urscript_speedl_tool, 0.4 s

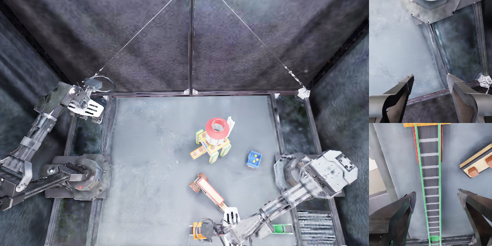R 165 978 -25, 8 100 3, -1 -3 100, 58. L -383 820 374, 0 100 0, -94 0 34, 55. Camera 1056, -2 92 40, 100 2 0

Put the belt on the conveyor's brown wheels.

speedl(in_tool([0.002, 0.000, 0.000, 0.00, -0.01, 0.00]), a=5) # right
rq_move(0) # right
speedl(in_tool([0.000, 0.000, 0.000, 0.00, 0.00, 0.00]), a=5) # left
rq_move(17) # left
